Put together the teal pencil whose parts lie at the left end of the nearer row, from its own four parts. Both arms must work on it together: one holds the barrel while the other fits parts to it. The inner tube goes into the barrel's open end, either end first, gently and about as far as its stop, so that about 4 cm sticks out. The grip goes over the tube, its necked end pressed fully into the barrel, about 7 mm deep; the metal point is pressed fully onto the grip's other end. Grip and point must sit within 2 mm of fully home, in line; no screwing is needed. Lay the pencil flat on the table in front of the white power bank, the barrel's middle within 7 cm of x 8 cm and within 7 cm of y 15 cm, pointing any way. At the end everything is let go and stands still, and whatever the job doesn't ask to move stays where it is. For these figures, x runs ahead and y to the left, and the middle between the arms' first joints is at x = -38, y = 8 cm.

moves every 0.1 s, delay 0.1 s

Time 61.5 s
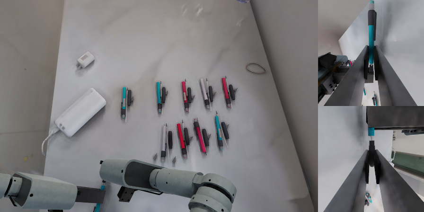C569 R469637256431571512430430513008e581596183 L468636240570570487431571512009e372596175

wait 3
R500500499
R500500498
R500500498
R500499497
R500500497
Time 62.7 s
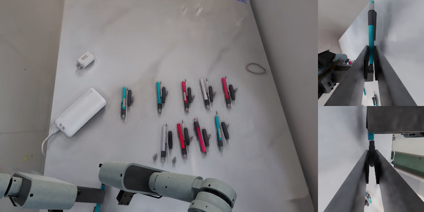C569 R469636255431571512430430513008e582597182 L468636240570570487431571512009e372596175

R501501498
R501501498
R501501499
R500501498
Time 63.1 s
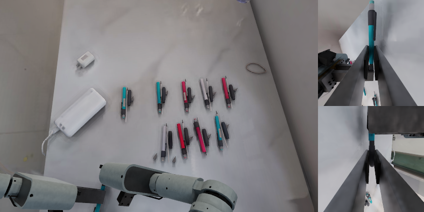C569 R469637254431571512430429513008e582597182 L468636240570570487431571512009e372596175

R500500498
R500500498
R499500498
R499500497
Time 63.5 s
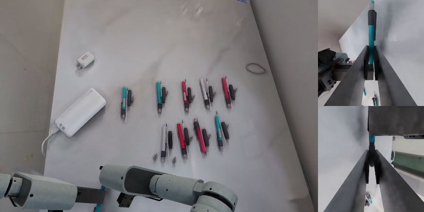C569 R469637254431571512430429513008e582597181 L468636240570570487431571512009e372596175

R499500497
hold
R500500498
R499500498
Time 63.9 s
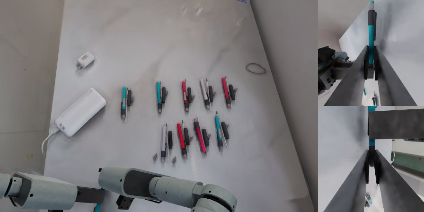C569 R469637252430571512430429513008e582598180 L468636240570570487431571512009e372596175

hold
R500500499
R500499498
R499500498
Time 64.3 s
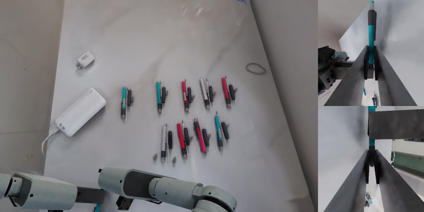C569 R469637252431571512430430513008e582598180 L468636240570570487431571512009e372596175

R499500497
R499500497
R500500500
R500500500
